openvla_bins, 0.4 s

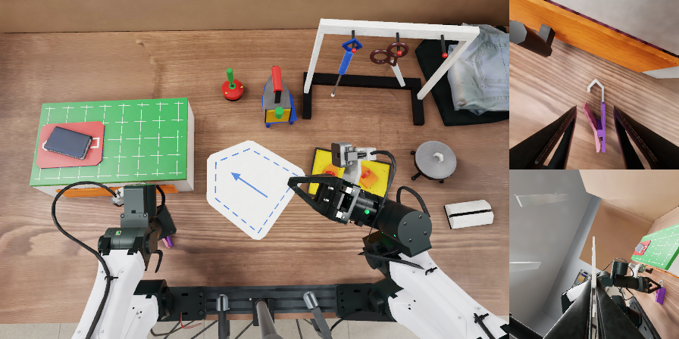R 66 22 601, -92 -33 -21, -18 -13 98, 4. L -238 124 863, -13 -2 99, 91 -39 12, 49. Camera 903, 0 -32 -95

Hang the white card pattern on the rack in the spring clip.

128 128 128 128 128 128 0 128 131 138 128 128 128 134
